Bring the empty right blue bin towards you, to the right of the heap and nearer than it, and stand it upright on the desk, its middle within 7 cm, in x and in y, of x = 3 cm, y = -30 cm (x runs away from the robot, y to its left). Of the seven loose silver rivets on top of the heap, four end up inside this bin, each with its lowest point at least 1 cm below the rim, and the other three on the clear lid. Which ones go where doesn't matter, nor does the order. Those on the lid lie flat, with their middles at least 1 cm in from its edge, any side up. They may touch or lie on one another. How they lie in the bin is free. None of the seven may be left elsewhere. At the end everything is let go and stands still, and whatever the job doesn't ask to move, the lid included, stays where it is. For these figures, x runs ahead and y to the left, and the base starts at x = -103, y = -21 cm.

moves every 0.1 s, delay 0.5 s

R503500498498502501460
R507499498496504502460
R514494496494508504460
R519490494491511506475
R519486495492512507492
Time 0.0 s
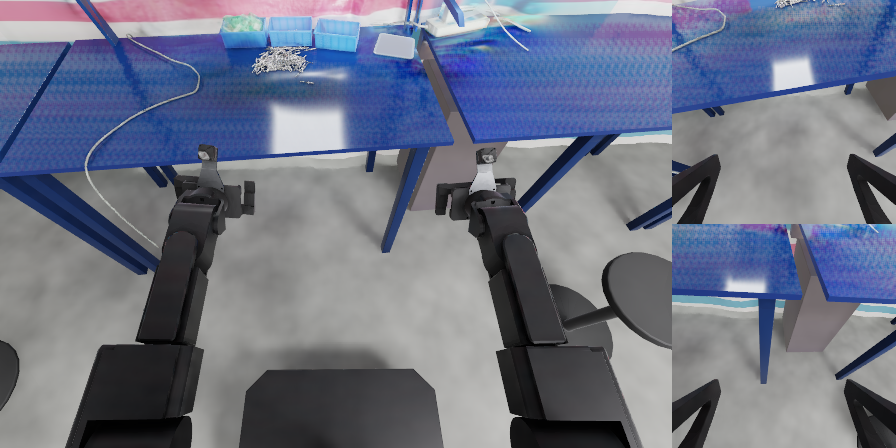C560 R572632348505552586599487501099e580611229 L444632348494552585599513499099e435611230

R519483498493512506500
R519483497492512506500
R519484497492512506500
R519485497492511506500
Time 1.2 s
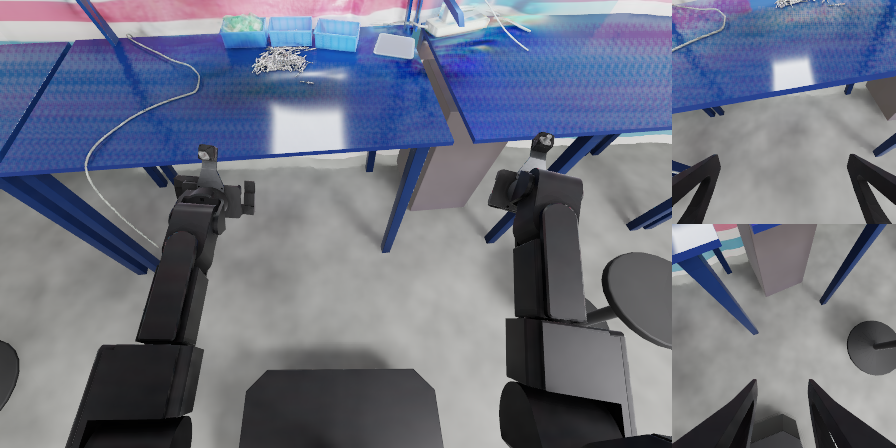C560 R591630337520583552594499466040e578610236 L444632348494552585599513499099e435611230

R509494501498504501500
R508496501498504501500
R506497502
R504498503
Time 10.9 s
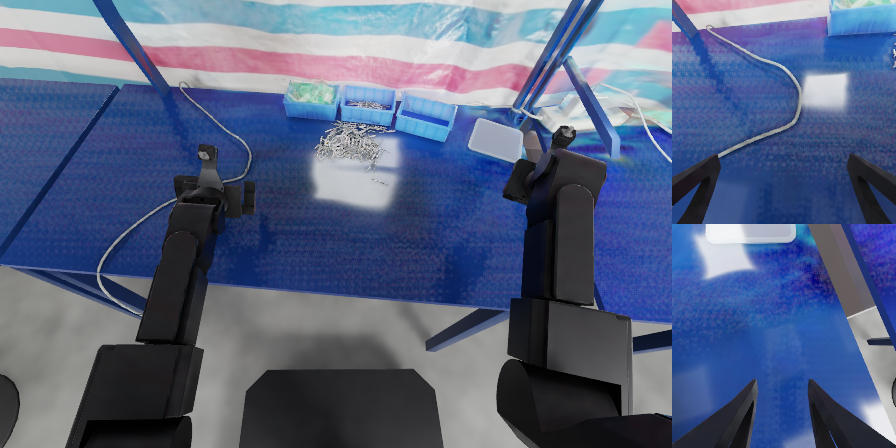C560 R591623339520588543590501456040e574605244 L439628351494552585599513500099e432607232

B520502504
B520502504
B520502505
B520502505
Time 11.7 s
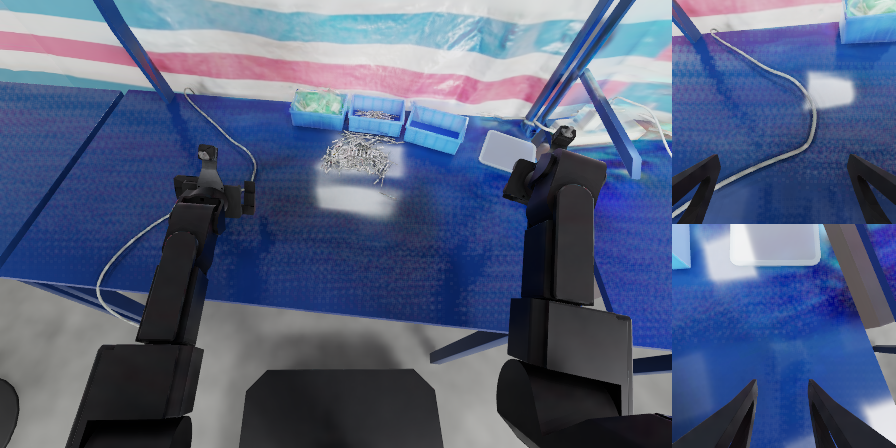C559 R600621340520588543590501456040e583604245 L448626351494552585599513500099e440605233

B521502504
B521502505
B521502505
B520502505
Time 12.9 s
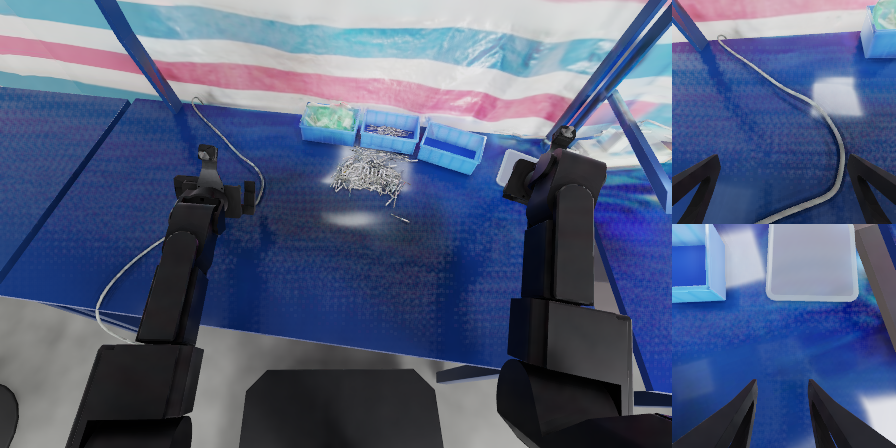C560 R592625342519588543591501458040e577608247 L440630351492552585599513501099e434610233

B521502505
B521502505
B520502504
B520502504
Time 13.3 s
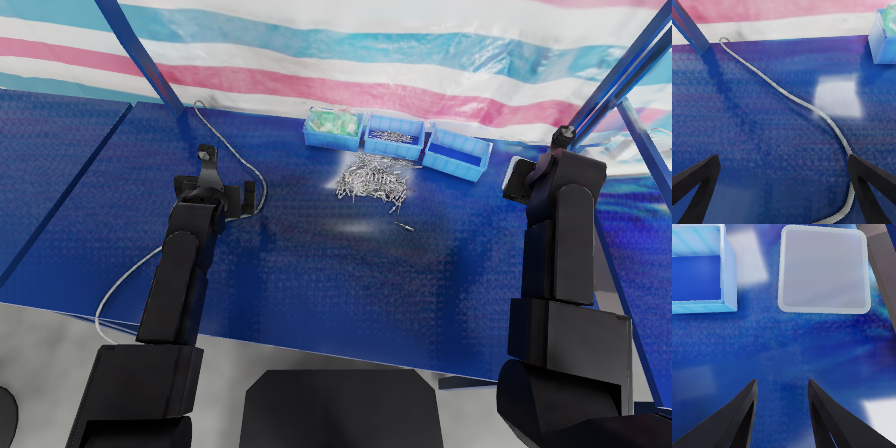C559 R593622341520588543590501457040e577605246 L441627351493552585599513500099e435606233

B520502505
B520502505
B520502505
B521503505
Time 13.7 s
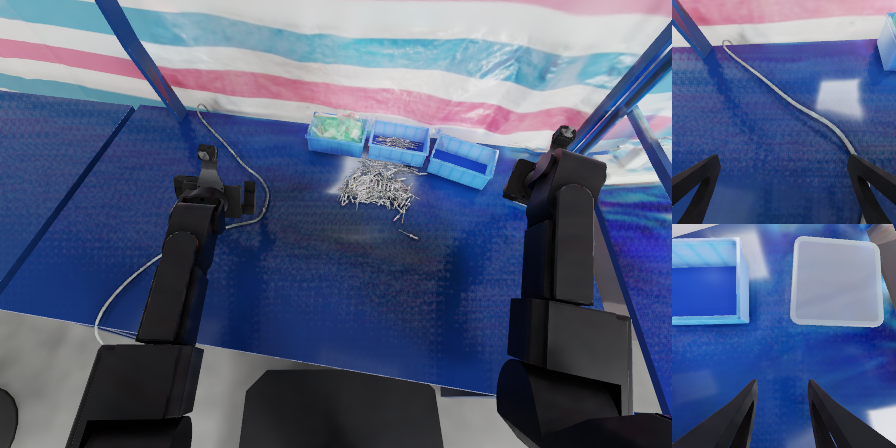C560 R590624339520588543590501457040e574607243 L438629348493552585599513501099e432608230

B521503505
B521503505
B521502505
B520502505
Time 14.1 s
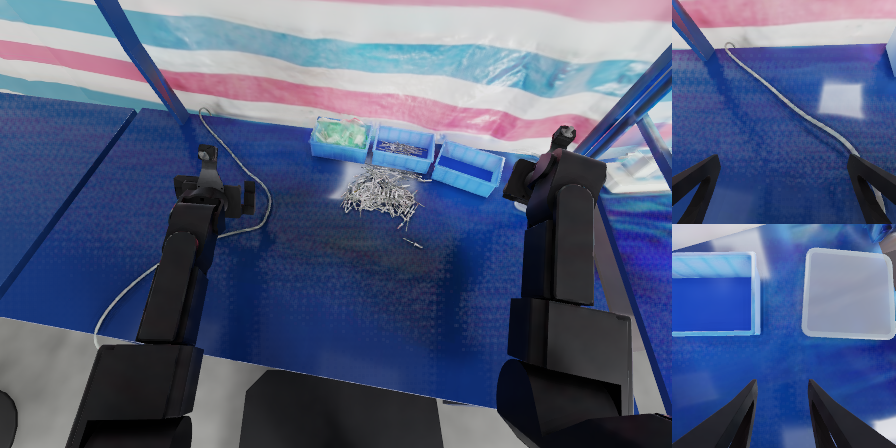C560 R595625340520588543590501456040e577608245 L443630351494552585599513500099e435610233

B520502504
B520502504
B515502503
B510501502
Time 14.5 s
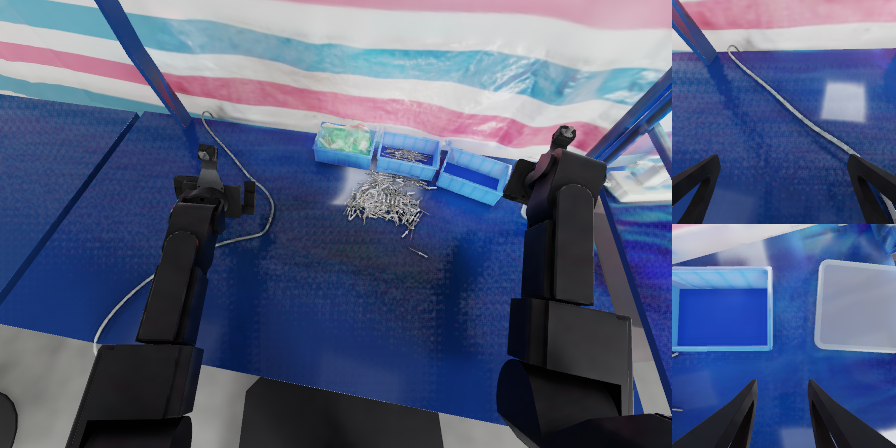C560 R594623342520588543590501456040e577606247 L442628353494552585599513500099e434607235

B506501501
hold
hold
hold
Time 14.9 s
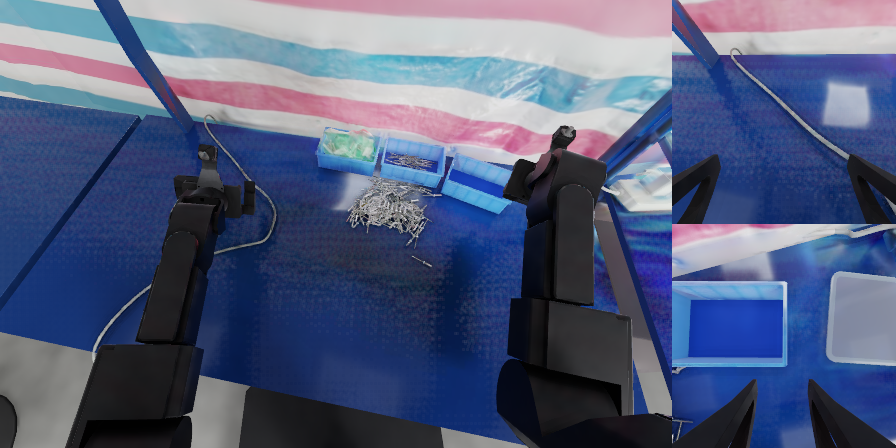C560 R595623342521588543589501455040e576606246 L443628355495552585599513498099e434607236

hold
R502503502
R504505505499500500500
R509512511497500501500
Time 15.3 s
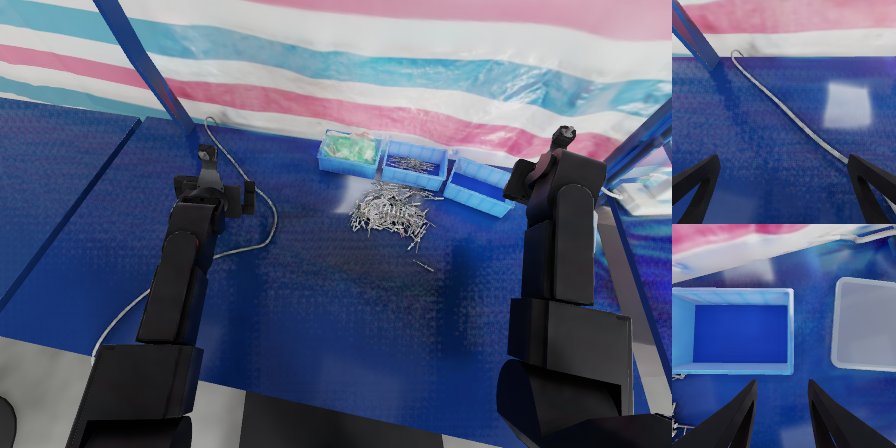C560 R594624336520588543590501456040e576606242 L442628348494552585599513499099e433608229

R514516517497501502500
R515522517497501502500
R514526514496501502500
R510528510496501501500
R509525509
R505517504
R504512502
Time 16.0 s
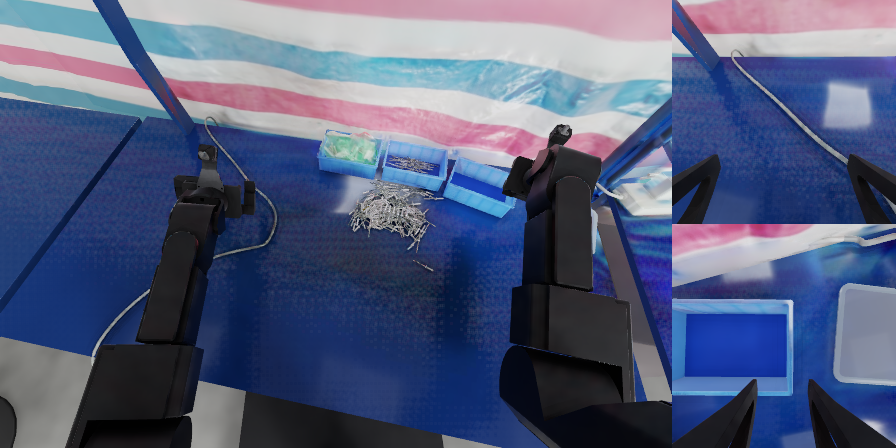C560 R597628342520589541590501456040e578604246 L442628348494552585599513499099e433608229

R504509503
R503505503500500501460
R503502501500500501460
R503500500500500500475
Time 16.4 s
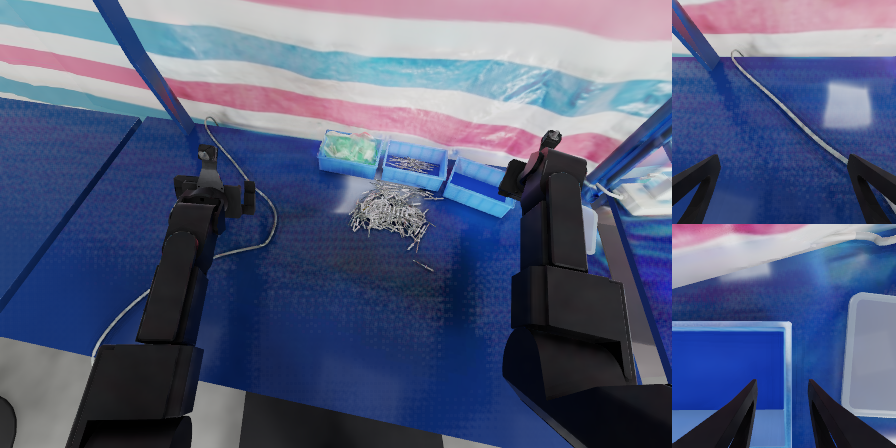C560 R600637345519591538589500455040e579603250 L442628348494552585599513499099e433608229

R503500500500500500495
R502500501
R502500501
hold
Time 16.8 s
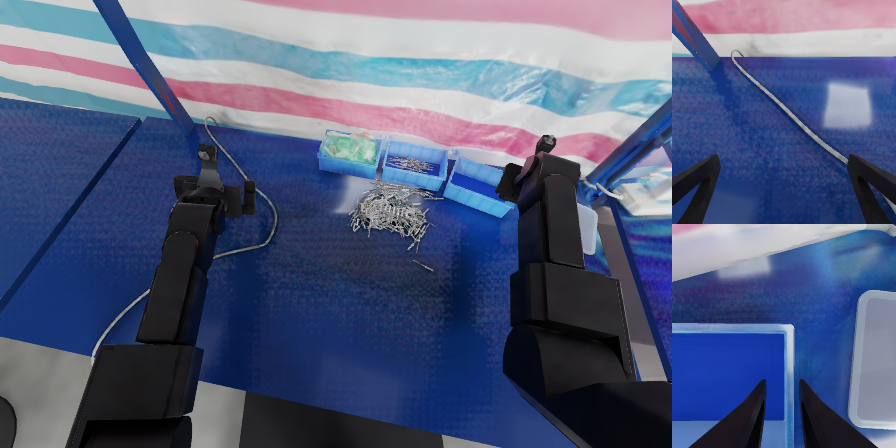C560 R600639346519591538590500456005e579602251 L442628348494552585599513499099e433608229

R502497499
R502495498
R504488497
R505482495
R505481497
R503485498
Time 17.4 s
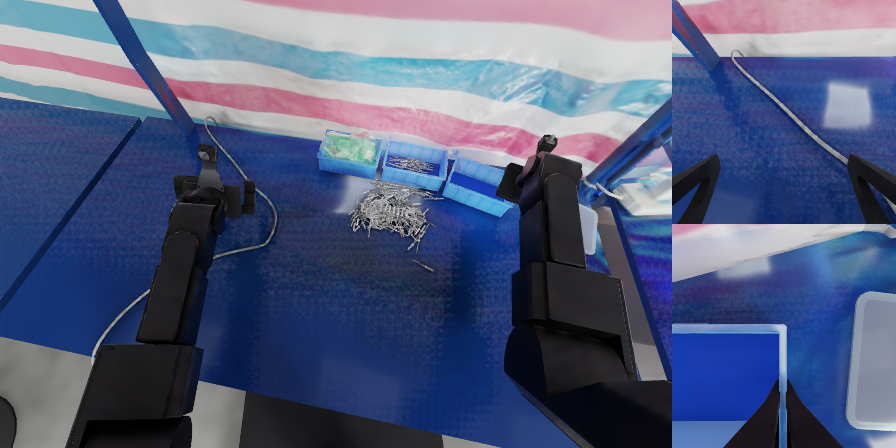C560 R601639346519591537590500456003e580602251 L442628348494552585599513499099e433608229

R500493497
R500497497
R500499497
R500500497
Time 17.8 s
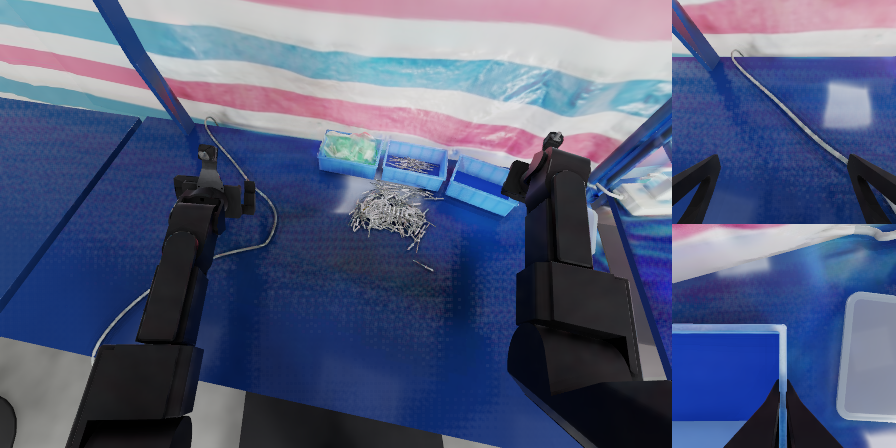C560 R602635345519591537589500455003e581602251 L442628348494552585599513499099e433608229

R500499497
R500500497
R500500498
hold
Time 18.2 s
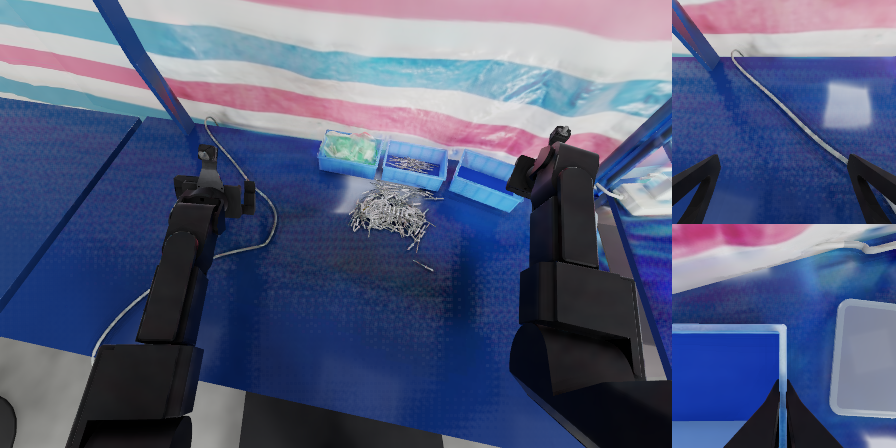C560 R602633345519591538590500455003e581602250 L442628348494552585599513499099e433608229

hold
hold
hold
hold
R499500496
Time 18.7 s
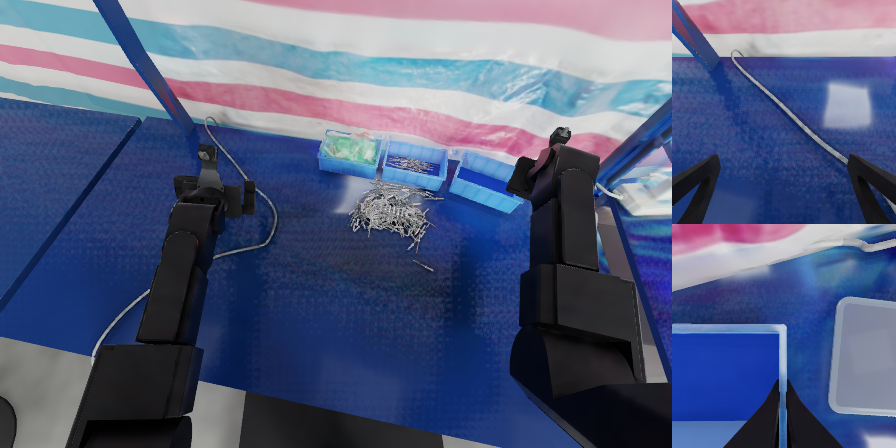C560 R602633345519591538590500456003e581602250 L442628348494552585599513499099e433608229

R499500492
R497500483
R496500476
R495499469
R494498465
R495497471
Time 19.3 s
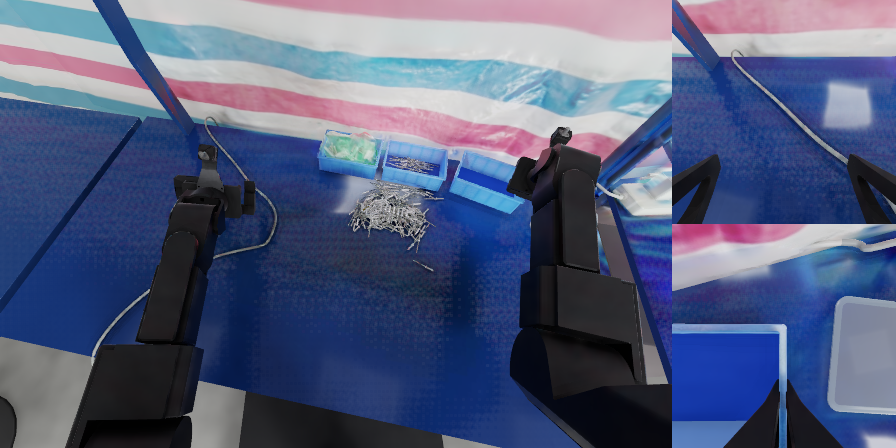C560 R602633343519591538590500456003e581603247 L442628348494552585599513499099e433608229

R497497472502497500498
R497497470502495501498
R501499464500496500498
R504500462500496499498
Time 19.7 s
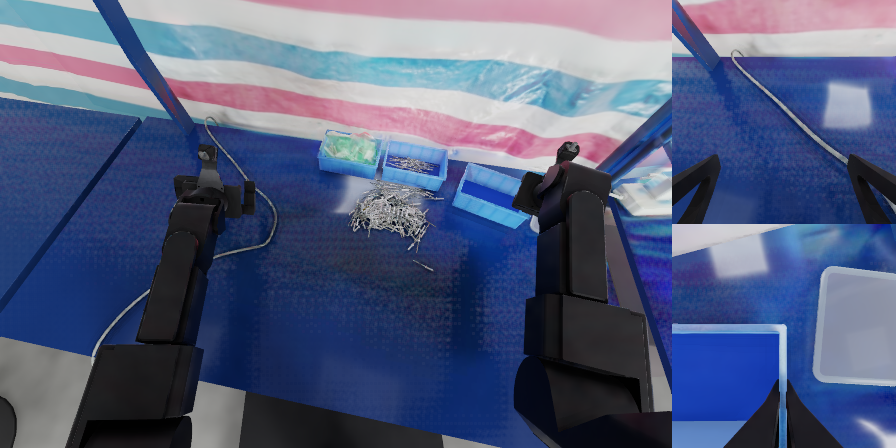C560 R603633331520591537589499455003e581605237 L442628348494552585599513499099e433608229

R507497465501495499498
R507498464500496499498e515493460
R507498465500496498498e516491461
R505498467501495498498
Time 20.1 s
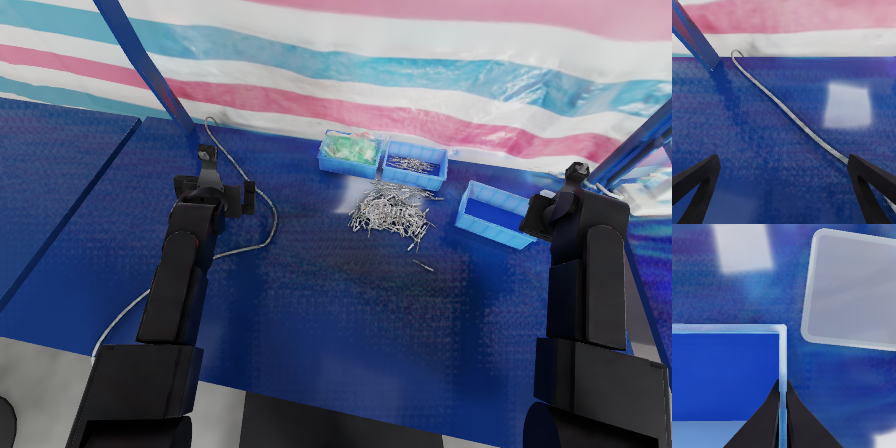C560 R601633318516591538592501460003e582607224 L442628348494552585599513499099e433608229

R502499474501497499498
R504501479500498499498
R503502485501497500498e510491481
R504503486500498499498e512491483
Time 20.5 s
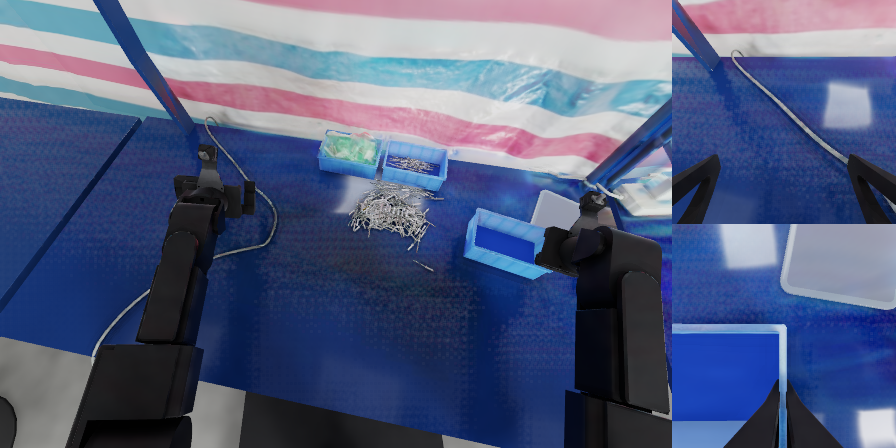C560 R603633304513591539594501466003e585605209 L442628348494552585599513499099e433608229

R503507489
R498508496
R496510497
R496512495
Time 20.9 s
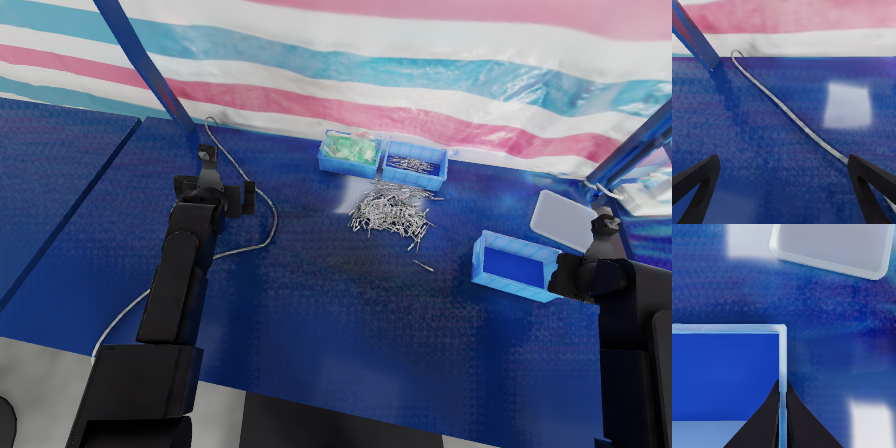C560 R604634295511590541596502471003e588602198 L442628348494552585599513499099e433608229

R496512495
R496512497
R496515498e503499499
R496516497498499502498e504498499
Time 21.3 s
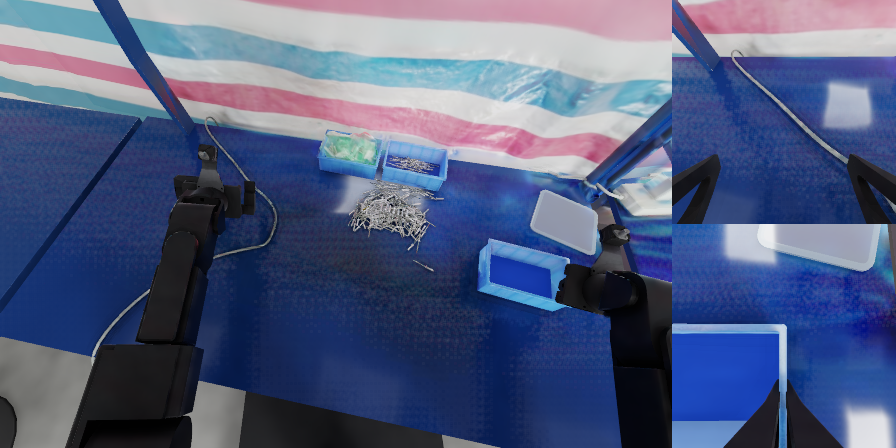C560 R606634292513590542596499471003e591600194 L442628348494552585599513499099e434608229

R497514495497499501520
R501509496497500500520
R500507498498500500516
R500507499
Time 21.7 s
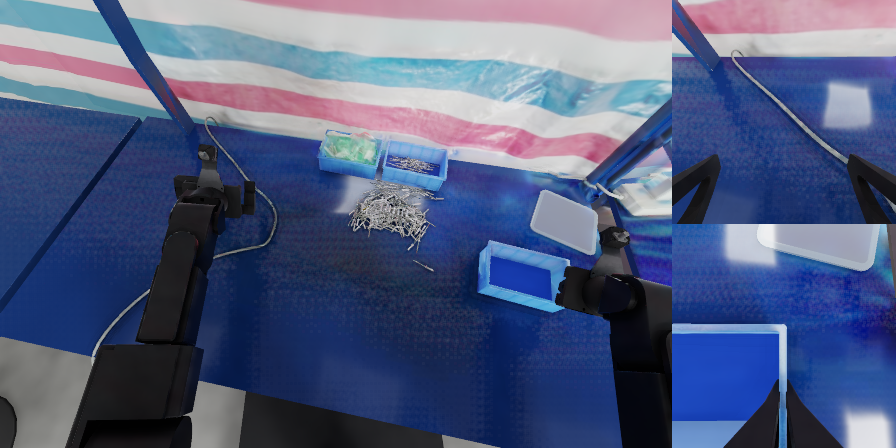C560 R606636292513589543596500471003e591600193 L442628348494552585599513499099e434608229

R500508498
R500508498
R500506499
R500503499
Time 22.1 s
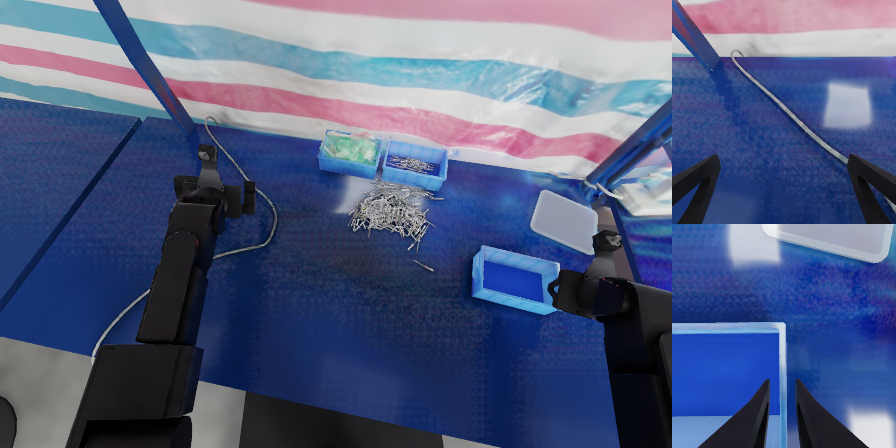C560 R605637291512590543596501472021e591599193 L442628348494552585599513499099e434608229

R500502500
hold
hold
R500496500
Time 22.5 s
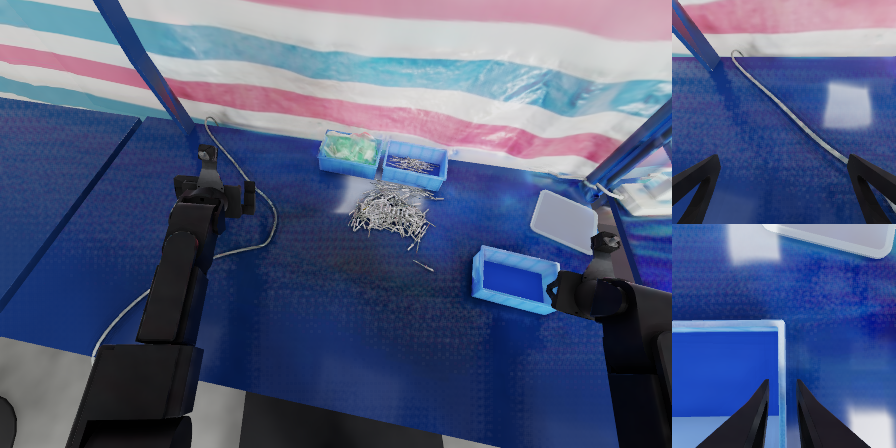C560 R605639291511590541596501472021e591599193 L442628348494552585599513499099e434608229

R500492500
R500480500
R499469500
R495461504503500499488
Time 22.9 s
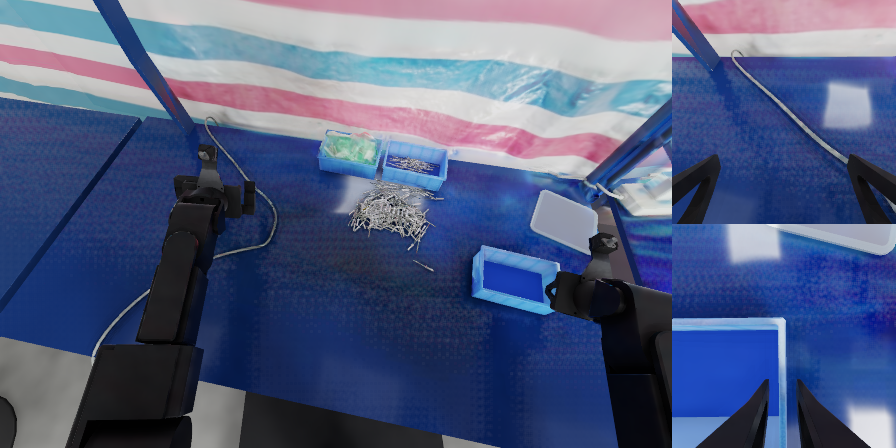C560 R605639291511590541596501472021e591599193 L442628348494552585599513499099e434608229

R492461506503500500489
R482471515501500500494e509502518
R475477524500500500500e508505530
R465485530499496501500
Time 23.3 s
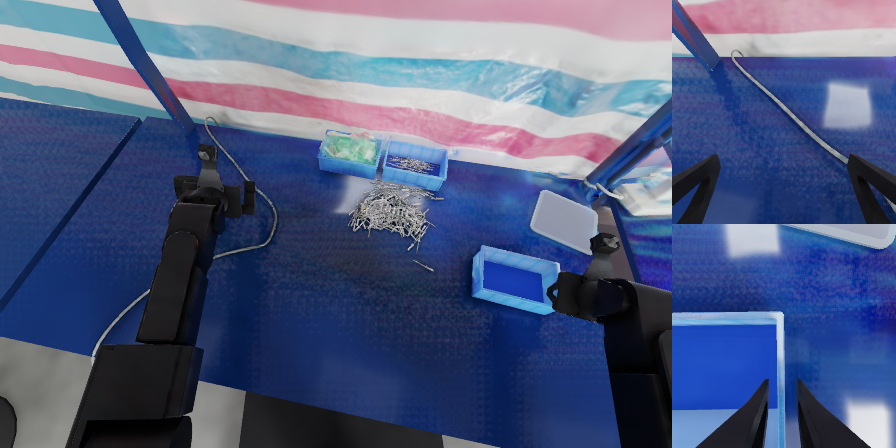C560 R604636289511592538596500472021e592599193 L442628348494552585599513499099e434608229

R464489529500498502500
R465494525499499503500
R461498524498499504500e540483546
R465499523496499502500e566465560
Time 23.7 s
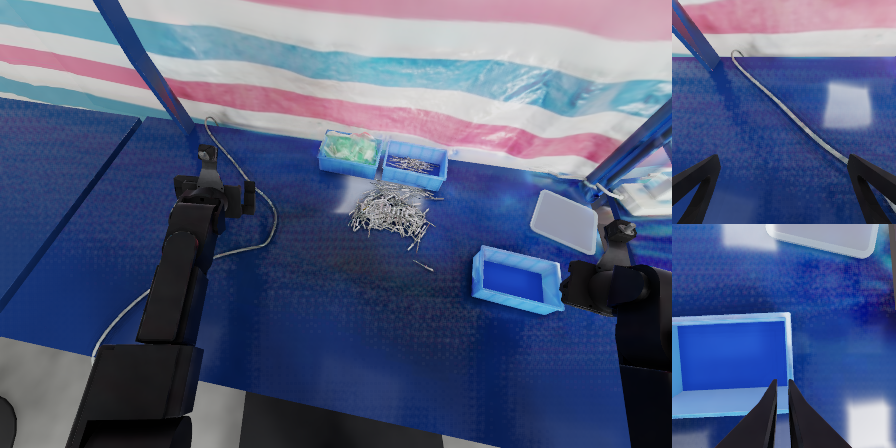C560 R599627291511593534595499470008e594600198 L442628348494552585599513499099e434608229

R476496523495494496500
R482496518498496499500
R474501515497497501500e514481547
R472503515495500502500e514474558
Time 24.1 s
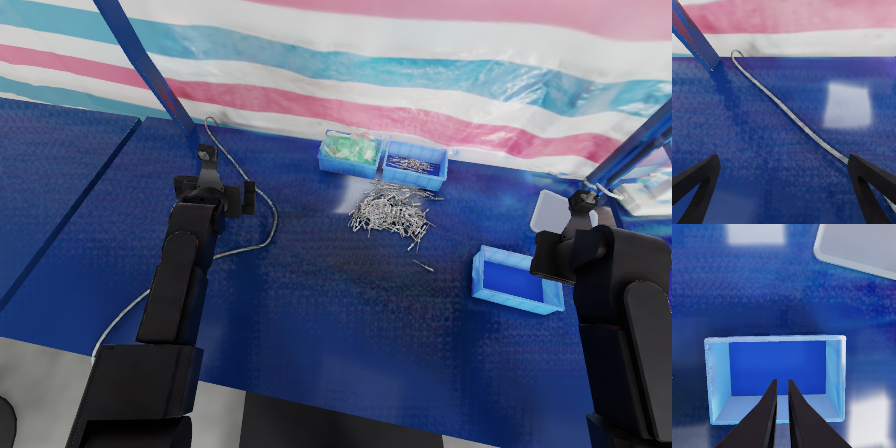C560 R584625300505595531594506467008e598599214 L442628348494552585599513499099e433608229

R472495527497497498500
R483494521
R479501514497499501500e494488536
R472503514495500502500e490485544
